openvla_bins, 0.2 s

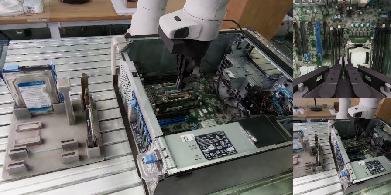R 96 -42 588, -12 70 70, -29 -70 65, 2. Camera 485, 12 -70 -71

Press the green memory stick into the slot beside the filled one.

128 130 130 128 128 128 0
